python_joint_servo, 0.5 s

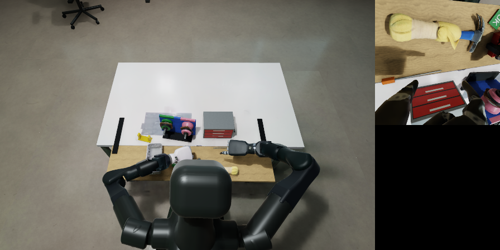R joints -93 -58 125 8 -36 -22 -49, 436 -174 135, 29 32 -90, -11 95 30, 68, tips 8 77 177, 8 162 188, -5 90 119, -23 94 124, -42 95 121. L joints -52 40 -58 -15 64 -12 -24, 440 61 70, 49 6 -87, 22 -97 5, 40, tips -14 106 165, -14 169 173, 1 110 113, 22 112 112, 38 116 113. Camera -89 12 1257, 53 4 -85, 4 -100 -1
right.servo_j([-1.631, -1.021, 2.185, 0.140, -0.628, -0.379, -0.848])
right.gripper.move(0.068)
right.move_thumb(0.008, 0.077, 0.177)
right.move_index(0.008, 0.162, 0.188)
right.move_middle(-0.005, 0.090, 0.119)
right.move_ring(-0.023, 0.094, 0.124)
right.move_little(-0.042, 0.095, 0.121)
left.servo_j([-0.913, 0.705, -1.011, -0.254, 1.109, -0.203, -0.417])
left.gripper.move(0.040)
left.move_thumb(-0.014, 0.106, 0.165)
left.move_index(-0.014, 0.169, 0.173)
left.move_middle(0.001, 0.110, 0.113)
left.move_ring(0.022, 0.112, 0.112)
left.move_little(0.038, 0.116, 0.113)

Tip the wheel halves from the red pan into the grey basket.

right.servo_j([-1.681, -1.026, 2.317, 0.189, -0.232, -0.444, -0.736])
right.gripper.move(0.054)
right.move_thumb(0.008, 0.080, 0.176)
right.move_index(0.008, 0.156, 0.189)
left.servo_j([-0.966, 0.721, -1.096, -0.259, 1.084, -0.129, -0.397])
left.gripper.move(0.037)
